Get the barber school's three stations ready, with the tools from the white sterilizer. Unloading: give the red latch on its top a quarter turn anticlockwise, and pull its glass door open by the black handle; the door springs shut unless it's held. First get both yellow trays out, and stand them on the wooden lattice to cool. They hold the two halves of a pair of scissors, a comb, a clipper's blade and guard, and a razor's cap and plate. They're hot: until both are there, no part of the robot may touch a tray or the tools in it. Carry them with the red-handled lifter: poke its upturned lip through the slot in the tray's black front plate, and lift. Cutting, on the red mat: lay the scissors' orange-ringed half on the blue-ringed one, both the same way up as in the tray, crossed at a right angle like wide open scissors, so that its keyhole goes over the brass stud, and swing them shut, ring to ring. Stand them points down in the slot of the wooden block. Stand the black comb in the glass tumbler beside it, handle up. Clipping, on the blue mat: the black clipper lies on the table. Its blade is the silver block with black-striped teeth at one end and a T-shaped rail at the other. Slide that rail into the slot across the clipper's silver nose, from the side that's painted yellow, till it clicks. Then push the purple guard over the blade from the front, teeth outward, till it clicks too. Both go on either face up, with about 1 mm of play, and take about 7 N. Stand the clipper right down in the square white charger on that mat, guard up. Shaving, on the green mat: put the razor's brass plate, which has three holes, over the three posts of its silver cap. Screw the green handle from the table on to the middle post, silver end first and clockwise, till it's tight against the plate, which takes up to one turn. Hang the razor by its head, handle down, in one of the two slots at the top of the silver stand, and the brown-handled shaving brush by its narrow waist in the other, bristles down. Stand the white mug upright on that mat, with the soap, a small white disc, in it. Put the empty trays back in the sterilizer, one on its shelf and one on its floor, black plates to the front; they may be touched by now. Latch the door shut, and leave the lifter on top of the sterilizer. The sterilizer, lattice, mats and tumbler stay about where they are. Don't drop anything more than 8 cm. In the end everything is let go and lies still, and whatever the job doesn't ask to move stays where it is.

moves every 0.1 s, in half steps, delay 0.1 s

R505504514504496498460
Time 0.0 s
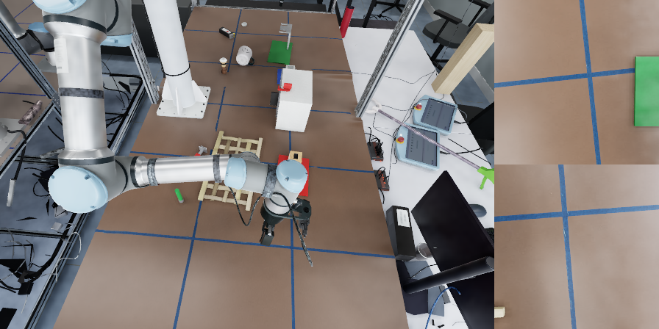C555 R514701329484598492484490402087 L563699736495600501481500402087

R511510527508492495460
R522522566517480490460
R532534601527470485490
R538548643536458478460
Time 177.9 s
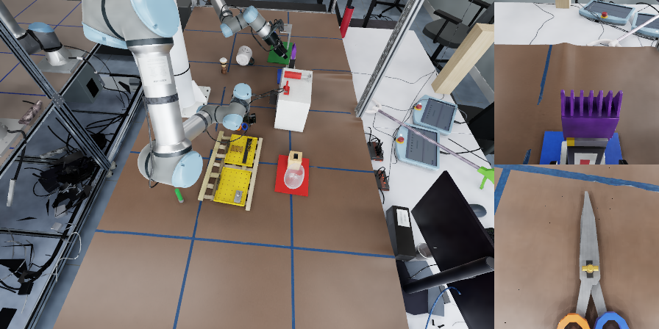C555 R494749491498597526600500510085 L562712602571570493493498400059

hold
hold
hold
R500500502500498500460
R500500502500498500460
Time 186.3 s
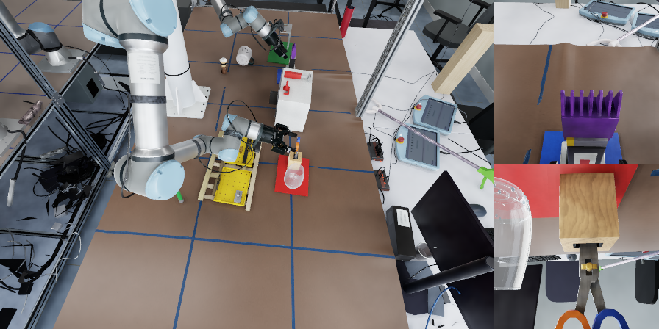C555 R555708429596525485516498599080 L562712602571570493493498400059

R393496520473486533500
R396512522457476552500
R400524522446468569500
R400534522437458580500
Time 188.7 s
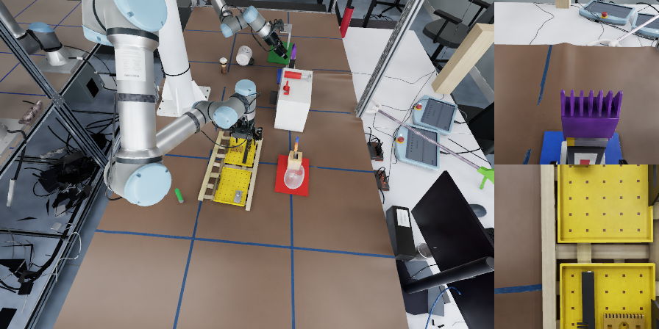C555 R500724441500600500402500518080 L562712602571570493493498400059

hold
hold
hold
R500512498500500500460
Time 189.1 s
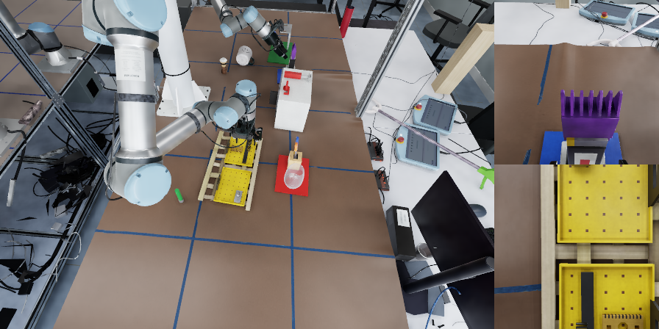C555 R500724441500600500402500518080 L562712602571570493493498400059

R499524494500500500460
R497556488500500500460
R494584482
R494598482498498500460
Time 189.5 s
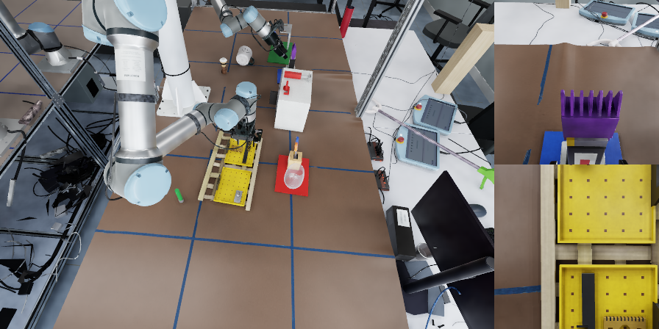C555 R500727440500600500402500517063 L562712602571570493493498400059

R495602484498498500472
R497590488498500500486
R497576492498500500487
R498556496500500500494
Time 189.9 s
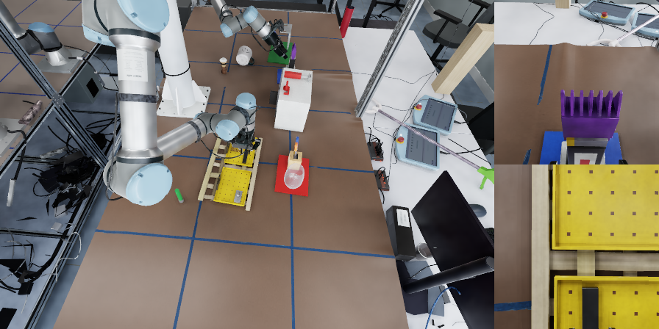C555 R499739438499600500401499517031 L562712602571570493493498400059

R498542498
R498530500
R498522500
R498514502
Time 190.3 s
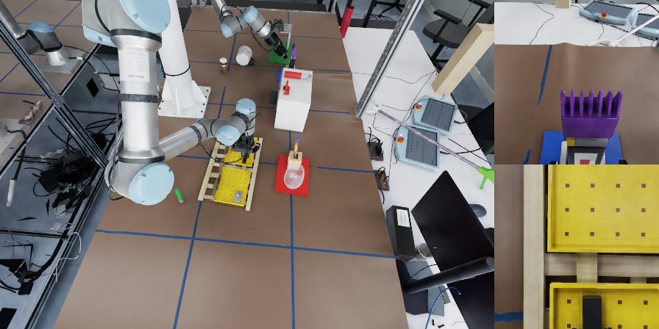C555 R499744438499600500401499517027 L562712602571570493493498400059

R500508502
R500504502
hold
hold
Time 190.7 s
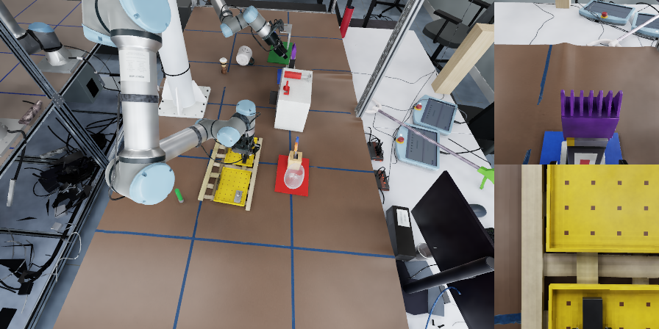C555 R499745438499600500401499517027 L562712602571570493493498400059

hold
R498502500500500500473
R498502500500500500473
R498500500500500500473
hold
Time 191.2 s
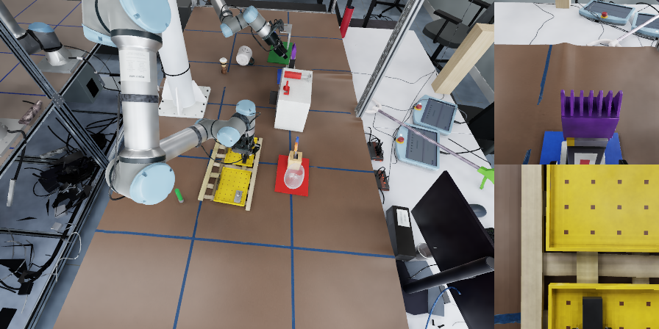C555 R499745438499600500401499517023 L562712602571570493493498400059

R500500498500500500482
R500500498500500500482
R500484498500500500482
R500470498
R509430493493494495490
R517394488489488489490
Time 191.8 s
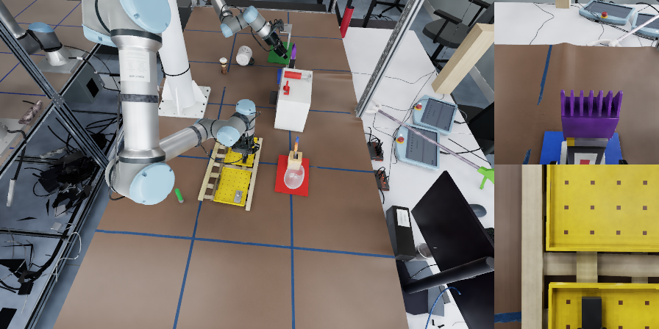C555 R499744438500600500401500517018 L562712602571570493493498400059

R538356476476474476490
R557328464466460463490
R576312451453448454490
R591304441445440449490
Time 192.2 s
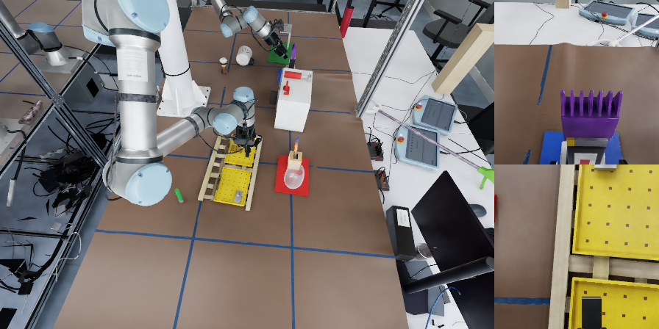C555 R503729436508599492401509507018 L562712602571570493493498400059

R604310430435436446490
R615316423426434445490
R623332416417434448490
R630346409411436450490
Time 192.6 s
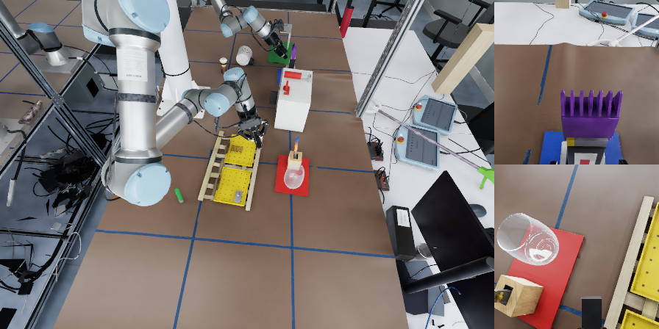C555 R516707428535590474407529477018 L562712602571570493493498400059

R636368405403440453490
R639384402399444455490
R641412398398452459490
R641436396396458462490
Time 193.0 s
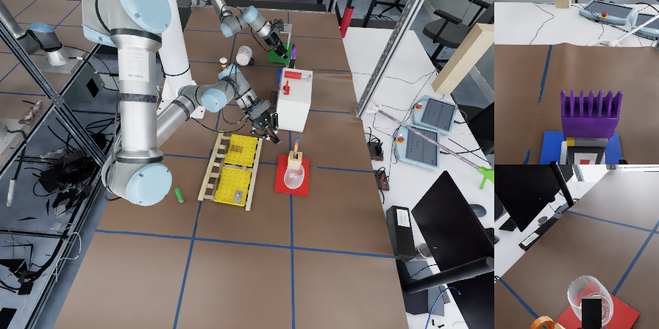C555 R532691417560566455424531443018 L562712602571570493493498400059

R628460406407466469490
R612478413417474474490
R590488429434482478490
R571494443448488483490
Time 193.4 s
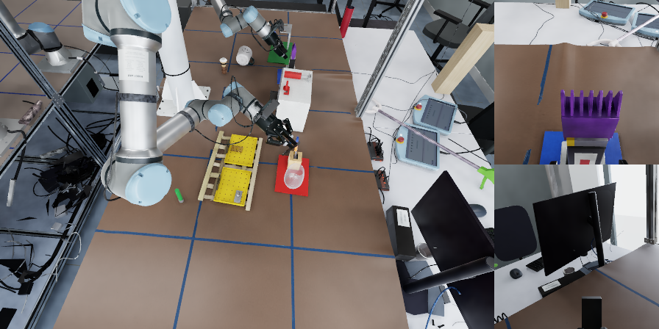C555 R549685405577533445439511422018 L562712602571570493493498400059

R550498459463492487490
R537498468473494491490
R526500477481496494490
R519498484485496495490
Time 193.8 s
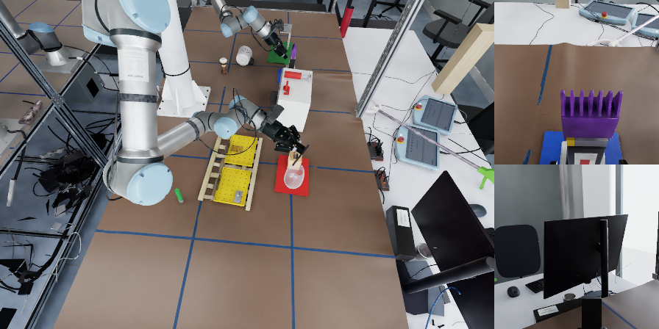C555 R555685401580522444442503419018 L562712602571570493493498400059

R513510489490498497490
R509520491494498499490
R505548493
R504576498
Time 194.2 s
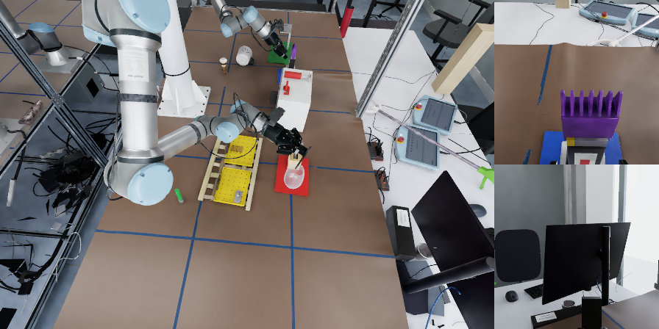C555 R557686399581518444443500418018 L562712602571570493493498400059

R502600500
R500614500
R500614500
R500608500
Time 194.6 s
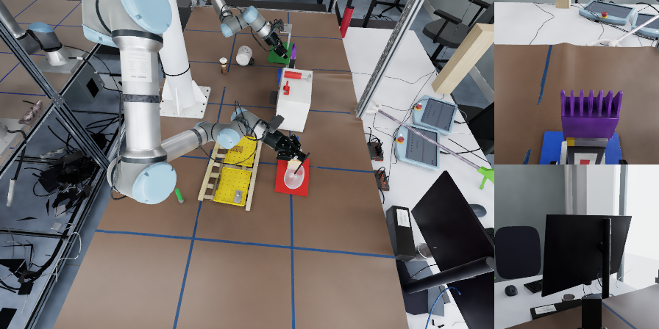C555 R557696399581518444443500418018 L562712602571570493493498400059

R500592500
R498574500
R498558500
R498546500
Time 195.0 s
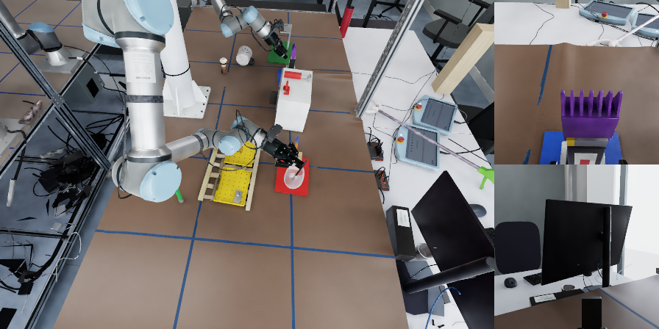C555 R557708399581518444443500418018 L562712602571570493493498400059

R500534500
R500526500
R500520500
R500516500
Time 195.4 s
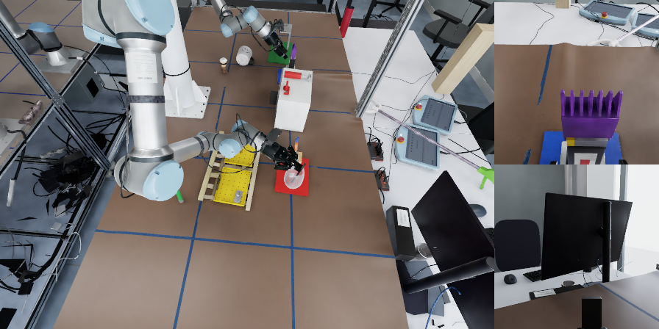C555 R557713399581518444443500418018 L562712602571570493493498400059

R500512500
R500508500
R500504500
hold
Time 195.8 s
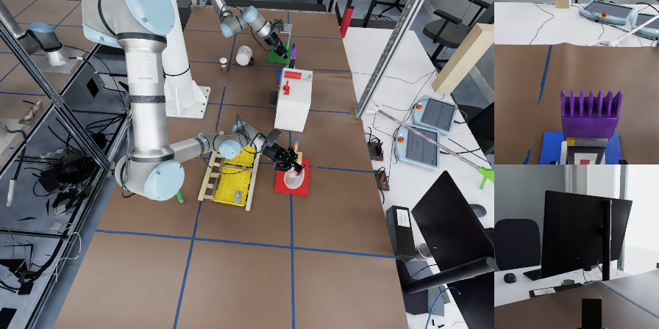C555 R557714399581518444443500418018 L562712602571570493493498400059

hold
hold
R500500500500500500518
R500500500500500500518
R500500500500500500518
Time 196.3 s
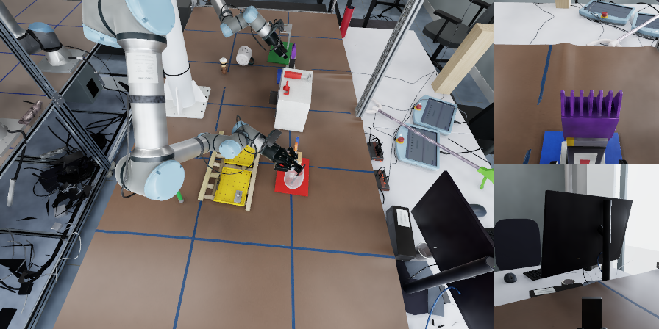C555 R557714399581518444443500418018 L562712602571570493493498400059

R500500500500500500518
R489498507500500500515
R479496514
R451490535
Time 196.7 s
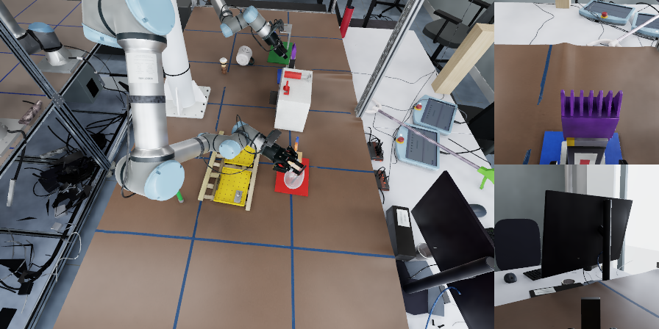C555 R557714399581518444443500418036 L562712602571570493493498400059

R425484551500500502500
R400490570506498520500
R381498584512496537500
R368510595520494560500
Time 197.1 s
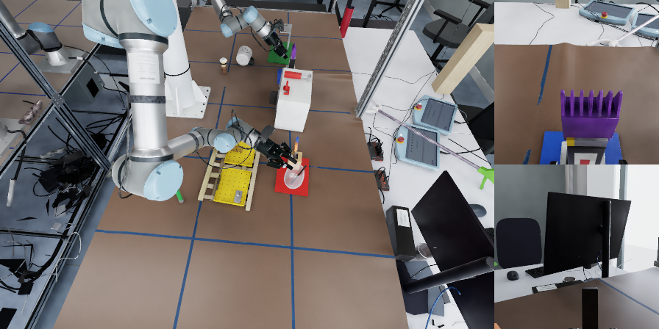C555 R549713405581520444443499418036 L562712602571570493493498400059

R359520602525492576500
R352526609530488588500
R348528611535484593500
R344530615537482595500
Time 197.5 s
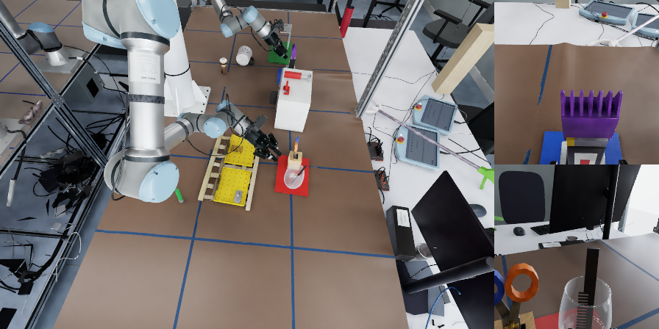C555 R533716416573547450447492416036 L562712602571570493493498400059

R344528617539478595500
R342528617541476595500
R342526617543474592500
R348524615545474588500
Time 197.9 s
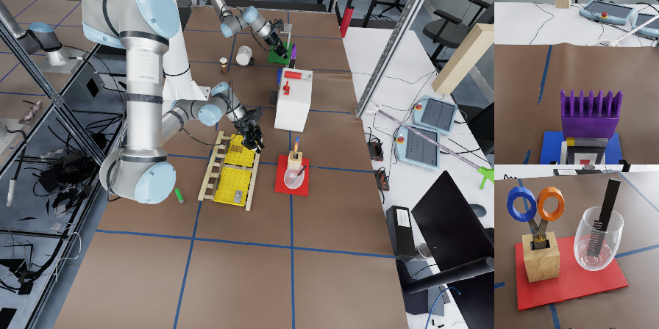C555 R515720430551579465458487410036 L562712602571570493493498400059

R354520610546474584500
R373516598541476572500
R392512587538480563500
R414508568531484547500
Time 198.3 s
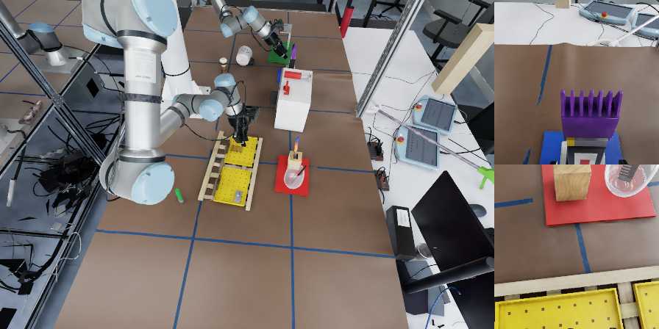C555 R497723443522596485472491404036 L562712602571570493493498400059

R433506553524486538500
R451504537517490527500
R464504527512492521500
R476502518509494513500
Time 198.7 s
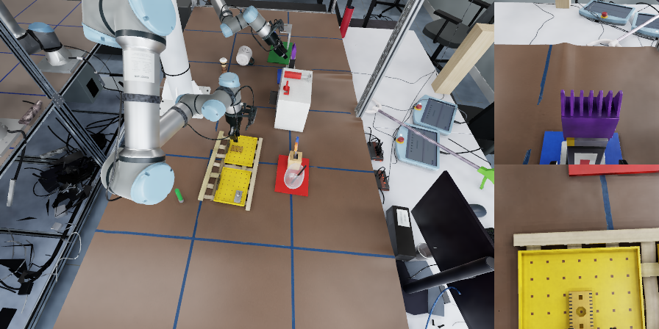C555 R488724450504600497479498402036 L562712602571570493493498400059

R483502514507496509500
R491500507505498506500
R494500505
hold
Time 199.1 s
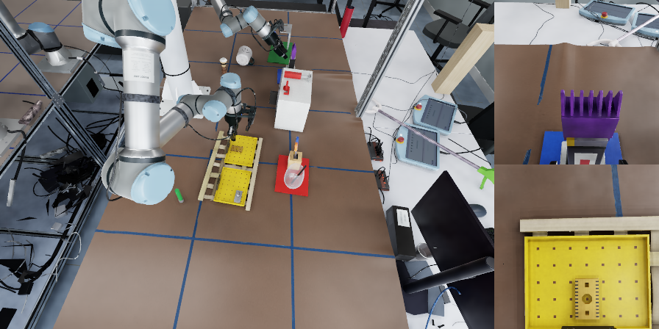C555 R486725452501600499481499402036 L562712602571570493493498400059

hold
hold
hold
R504512498500500500510
